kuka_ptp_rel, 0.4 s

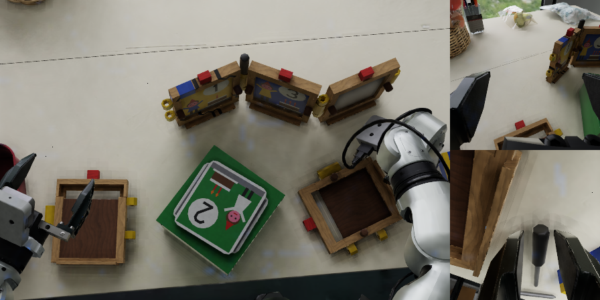R joints -72 -47 77 46 8 55 69, 289 -289 14, -13 -14 -98, 72 -69 0, 25. L joints 2 41 44 -38 -50 52 -31, 280 216 200, 87 -44 -20, -45 -89 1, 82. Camera 85 14 946, 28 -2 -96, -6 -100 0

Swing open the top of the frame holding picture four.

R: PTP_REL {A1 -3.57, A2 -2.94, A3 1.90, A4 -5.12, A5 -0.65, A6 3.14, A7 3.80}
R: GRIP(25.9)
